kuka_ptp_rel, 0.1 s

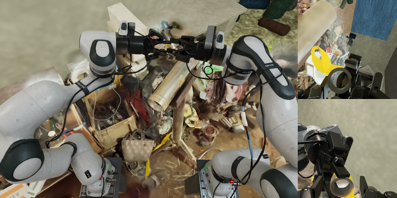R joints 9 -35 7 -134 99 118 -101, 421 -28 675, 26 97 0, 97 -26 -1, 62. L joints -53 -32 19 -126 -67 139 -22, 417 -16 671, 20 -95 -22, 29 -16 94, 37. Camera -163 50 1195, 51 1 -86, 2 -100 0

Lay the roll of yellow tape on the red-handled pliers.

R: PTP_REL {A1 -0.12, A2 -0.14, A3 -0.35, A4 -0.13, A5 -0.30, A6 -0.33, A7 0.10}
R: GRIP(62.4)
L: PTP_REL {A1 0.20, A2 -0.37, A3 0.01, A4 -0.29, A5 0.23, A6 0.04, A7 -0.19}
L: GRIP(0.0)
